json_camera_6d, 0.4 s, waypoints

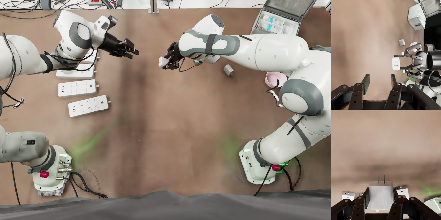R 1 -235 1123, -57 31 76, 1 93 -37, 48. L -149 -263 1064, 72 21 66, 69 -18 -70, 48. Camera 1210, 1 -34 -94
{"right": {"position": [0.001, -0.235, 1.123], "rotation": [0.820, 0.204, 0.536, 0.009, 0.930, -0.368], "gripper": 0.048}, "left": {"position": [-0.149, -0.263, 1.064], "rotation": [0.026, -0.961, 0.275, 0.693, -0.181, -0.698], "gripper": 0.048}}

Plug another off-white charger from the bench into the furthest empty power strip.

{"right": {"position": [-0.026, -0.243, 1.119], "rotation": [0.800, 0.195, 0.568, 0.022, 0.935, -0.353], "gripper": 0.009}, "left": {"position": [-0.124, -0.262, 1.066], "rotation": [-0.040, -0.943, 0.330, 0.658, -0.273, -0.701], "gripper": 0.048}}
